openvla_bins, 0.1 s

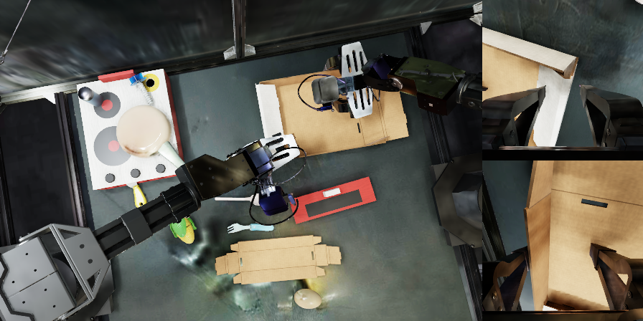R 209 -176 758, -31 -13 94, 24 95 21, 62. L 64 -25 727, 30 -15 94, -88 35 33, 38. Camera 767, 0 -7 -100

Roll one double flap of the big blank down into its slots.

128 128 128 128 128 128 252 128 126 130 126 120 137 109
